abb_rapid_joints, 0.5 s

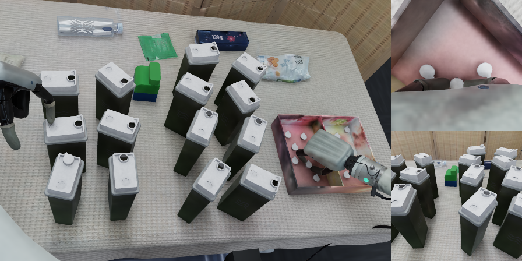R joints 29 -84 -16 -40 -104 67 12, 363 -398 12, -6 7 -100, 76 66 0, 17, tips -12 99 115, -29 114 143, -31 81 89, -41 86 70, -56 84 59. L joints -68 -46 19 -64 147 60 -105, 346 287 234, -65 -37 -66, 75 -43 -50, 94, tips -11 71 140, -2 152 148, 13 80 96, 28 85 79, 41 88 63. Camera -5 199 853, 47 -28 -83, -14 -96 25
T_ROB_R: MoveAbsJ [28.9,-84.4,-16.1,-39.8,-103.7,66.5,11.6], vmax, fine, tool0;
T_ROB_R: g_MoveTo 16.9;
T_ROB_R: Set_thumb [-11.6,99.2,114.8];
T_ROB_R: Set_index [-29.0,113.8,142.6];
T_ROB_R: Set_middle [-30.6,80.9,89.5];
T_ROB_R: Set_ring [-40.8,86.3,69.9];
T_ROB_R: Set_little [-55.7,84.1,58.8];
T_ROB_L: MoveAbsJ [-67.7,-46.2,19.2,-63.7,147.4,60.3,-104.7], vmax, fine, tool0;
T_ROB_L: g_MoveTo 93.9;
T_ROB_L: Set_thumb [-11.2,71.4,140.0];
T_ROB_L: Set_index [-1.6,152.4,148.3];
T_ROB_L: Set_middle [13.5,79.8,96.2];
T_ROB_L: Set_ring [27.6,85.3,78.9];
T_ROB_L: Set_little [41.4,87.5,63.5];

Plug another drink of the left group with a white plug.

T_ROB_R: MoveAbsJ [30.3,-78.2,-15.6,-49.0,-103.1,65.6,8.4], vmax, fine, tool0;
T_ROB_R: g_MoveTo 2.9;
T_ROB_R: Set_thumb [-11.6,99.1,115.0];
T_ROB_L: MoveAbsJ [-67.2,-46.7,19.0,-63.6,147.1,60.0,-104.1], vmax, fine, tool0;
T_ROB_L: g_MoveTo 94.0;
T_ROB_L: Set_index [-1.6,152.5,148.3];
